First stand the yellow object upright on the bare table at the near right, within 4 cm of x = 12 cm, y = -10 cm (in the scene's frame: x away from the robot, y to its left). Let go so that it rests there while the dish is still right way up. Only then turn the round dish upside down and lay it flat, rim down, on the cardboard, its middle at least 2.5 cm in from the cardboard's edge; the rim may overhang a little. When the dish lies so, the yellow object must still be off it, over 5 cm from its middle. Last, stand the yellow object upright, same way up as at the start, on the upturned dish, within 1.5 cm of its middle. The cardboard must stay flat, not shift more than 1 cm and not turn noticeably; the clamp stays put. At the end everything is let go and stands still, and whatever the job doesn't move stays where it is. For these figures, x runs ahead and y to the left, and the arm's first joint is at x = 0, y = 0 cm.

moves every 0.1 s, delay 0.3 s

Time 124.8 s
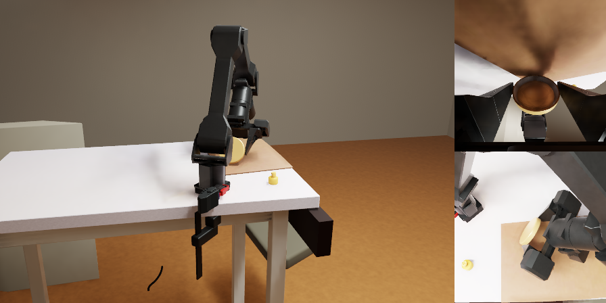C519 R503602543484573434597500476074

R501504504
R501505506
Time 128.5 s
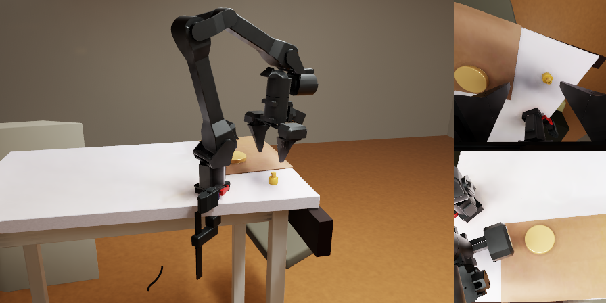C519 R528595513495600498546500411086

R501501496501503498500
hold
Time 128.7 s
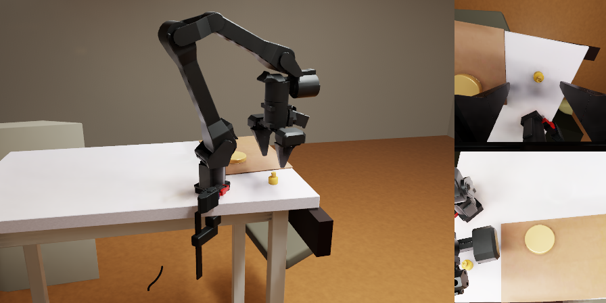C519 R528596509500600500538500408086

hold
hold
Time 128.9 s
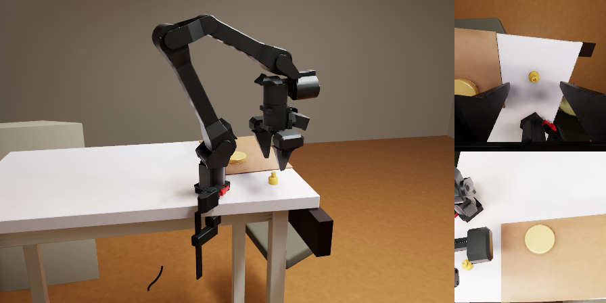C519 R528596507503600501534500406086

hold
R500506500500500500495
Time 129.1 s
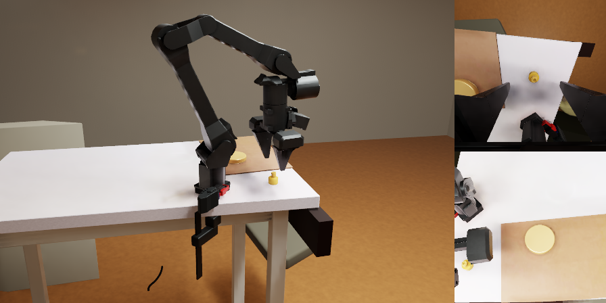C519 R528596507503600501534500406086

R500512500500500500495
R500516500500500500490
R500515500500500500490
R500515500500500500490
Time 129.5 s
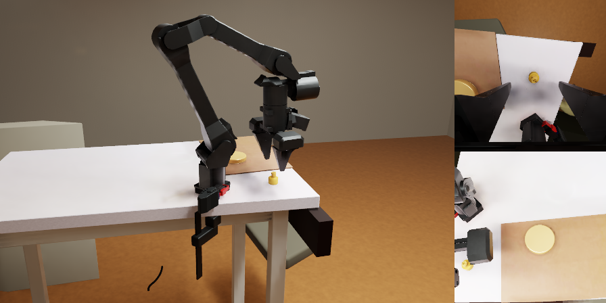C519 R528597507503600501534500406081

R501514500500500500490
R500512500500500500490
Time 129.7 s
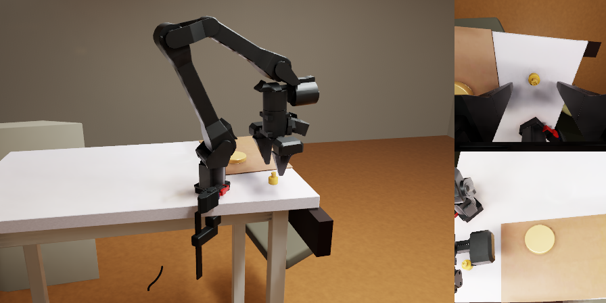C519 R528600507503600501534500406071

R499509500500500500490
R499507500500500501490
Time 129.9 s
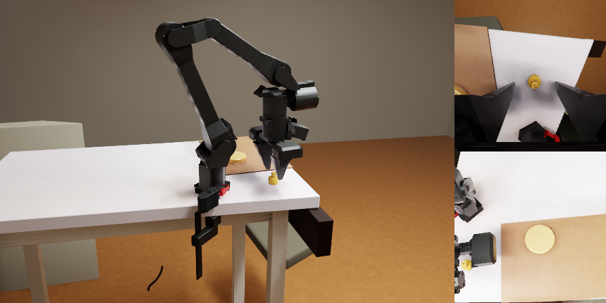C519 R528604507503600501534500406054

R499505500500500501490
R500502500500500500490
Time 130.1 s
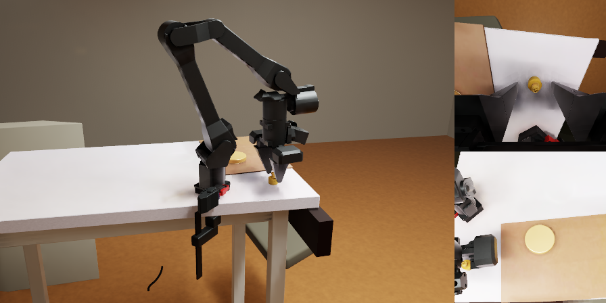C519 R528606507503600501534500406049

R500501500500500500490
R500500500500500500490
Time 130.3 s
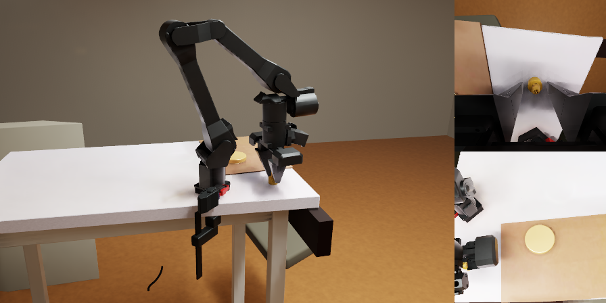C519 R529607507503600501534500406043

R499500500500500500490
R499500500500500500490
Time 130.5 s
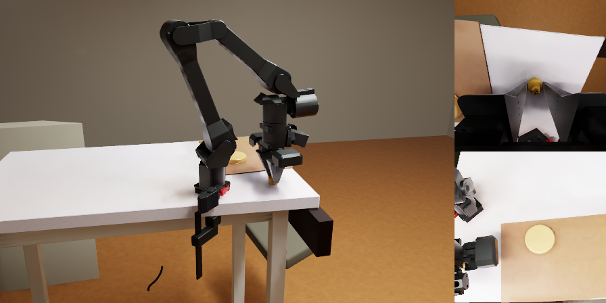C519 R528607507503600501534500406030

R500500500500500500490
R500501500500500500495
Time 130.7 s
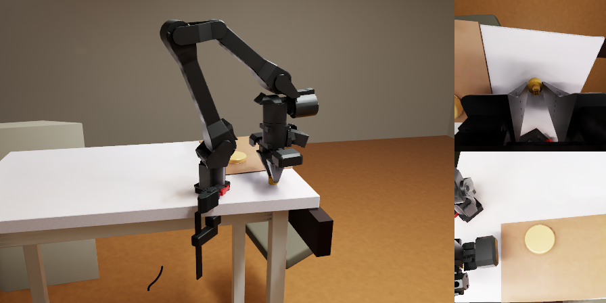C519 R528607507503600501534500406023

R501500500500500500490
R500500499500500500495
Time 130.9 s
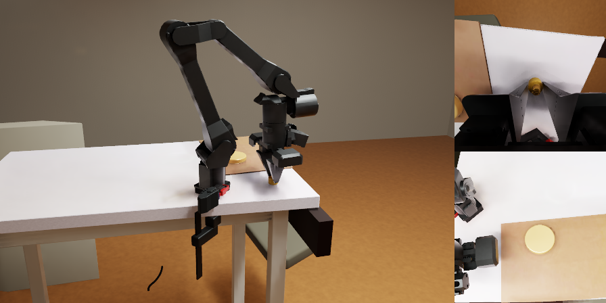C519 R528607507503600501534500406021

R500500500500500500495
R500494500500500500495
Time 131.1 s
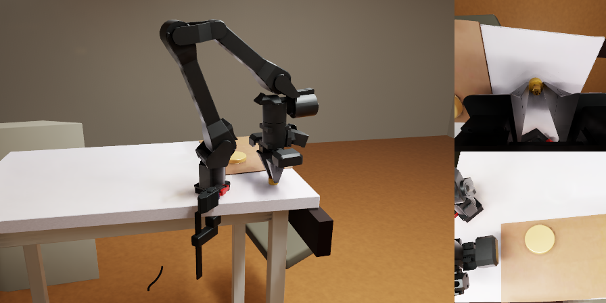C519 R528607507503600501534500406021

R500488500500500500505
R501491500
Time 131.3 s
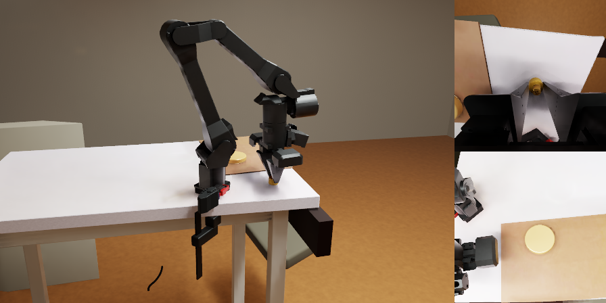C519 R528607507503600501533500406021

R499492503500497499500
R496490506500494499500
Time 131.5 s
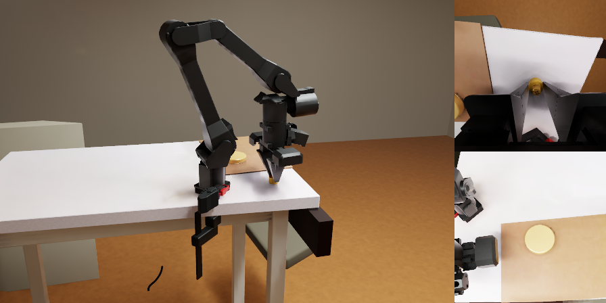C519 R529606507503600501534500406021

R495487508500493500500
R495487508500494500500
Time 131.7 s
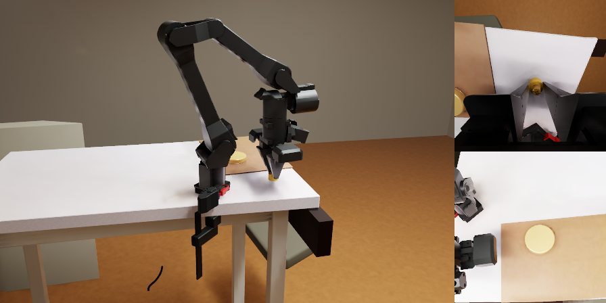C519 R528604508503600501534500406021

R496488508500494500500
R498492505500496500500
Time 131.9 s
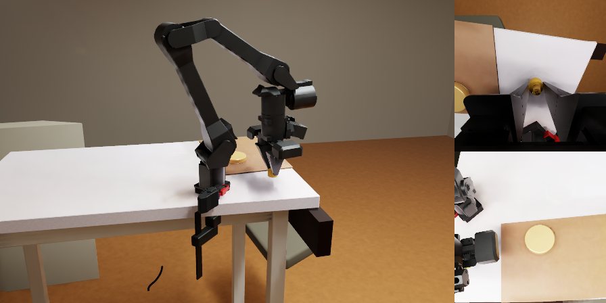C519 R527601509502600501539500408021

R500496503
hold
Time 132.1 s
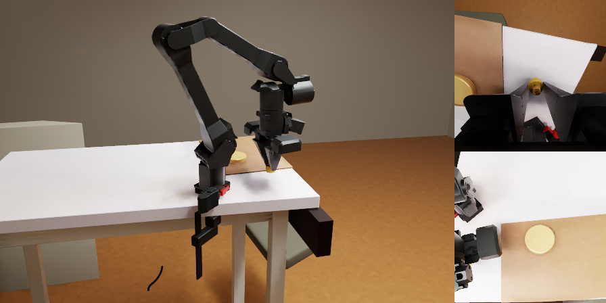C519 R526599510503600501542500409021

hold
hold
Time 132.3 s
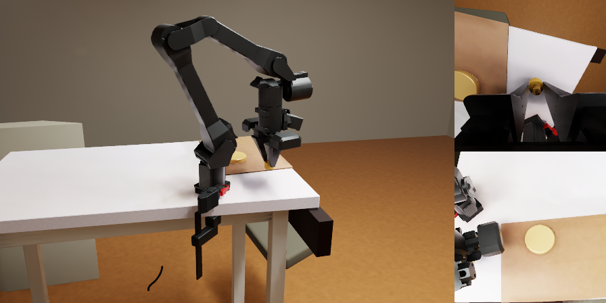C519 R526598511502600501545500410021

hold
R499500502500498500500
R499499509500494500500
R497499519500487500500
R495498529500482500500
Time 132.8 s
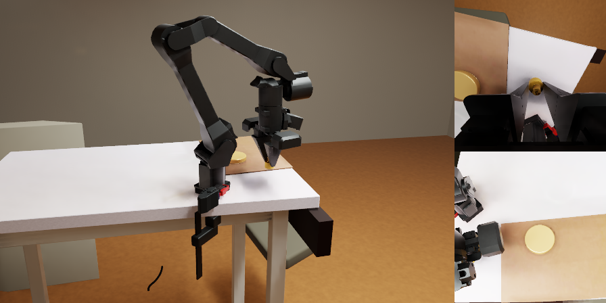C519 R526598512503600502545500411021

R490498536500477500500
R485498541500474500500
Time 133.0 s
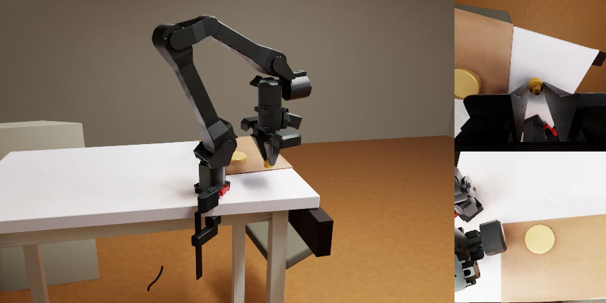C519 R525598515502600502552500415021

R479499542500473500500
R474500542500472500500
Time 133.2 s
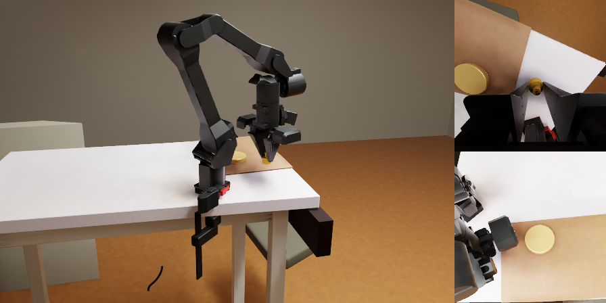C519 R524597520502600502562500421021

R469500539500473500500
R467501533500475500500
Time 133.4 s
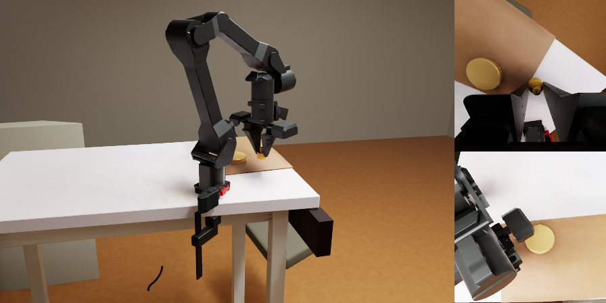C519 R520597530501600502578500438021

R470501527501479500500
R475501520501484500500
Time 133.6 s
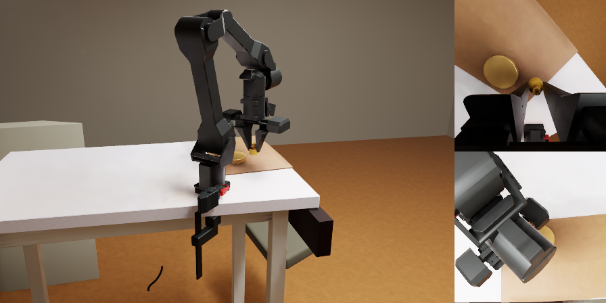C519 R515597537501600502586500450021

R484500512500491500500
R493500504500496500500
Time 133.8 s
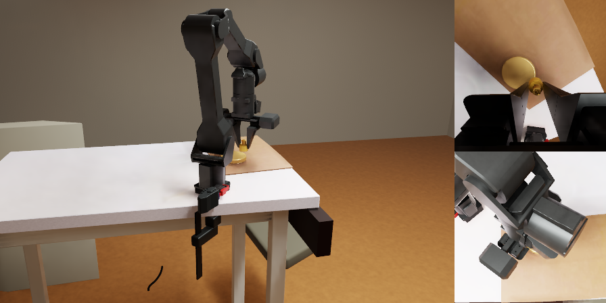C519 R509597543501600503594500465021

hold
hold
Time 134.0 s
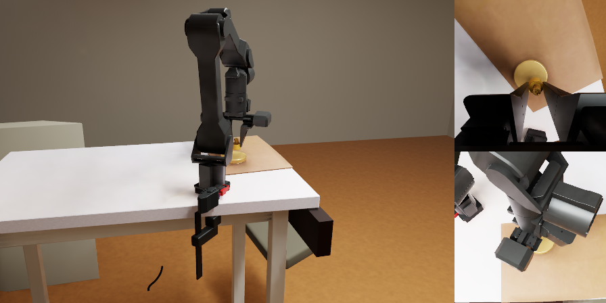C519 R504597546501600503597500474021

hold
hold
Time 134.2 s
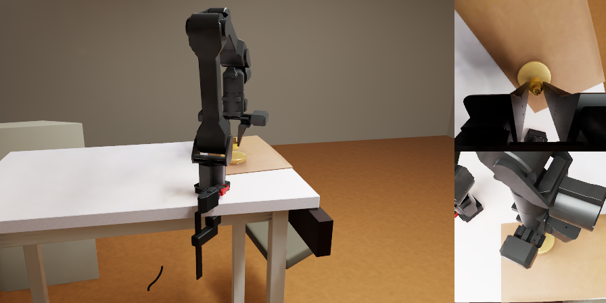C519 R503597547500600503597500476021

R501502500
R500504500
R500505500
R500505500
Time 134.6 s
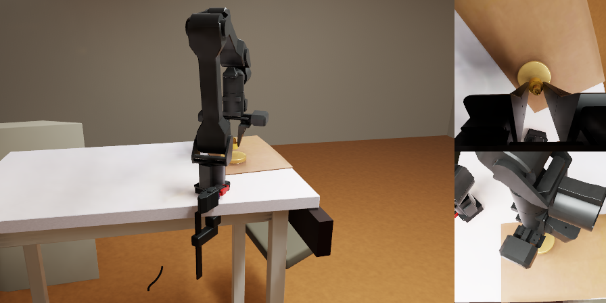C519 R504598547500600503597500476021

R500505500
R500505500
